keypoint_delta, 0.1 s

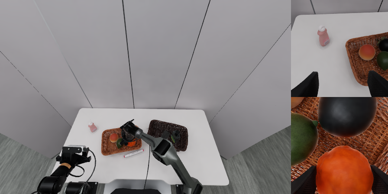R -112 933 378, -6 100 4, 74 2 67, 66. L -355 719 238, 0 62 79, 100 2 -1, 65. Camera 1000, 0 75 66, 100 -1 0

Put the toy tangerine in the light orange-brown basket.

R500501501529502529470500474 L500500500500500500500500500
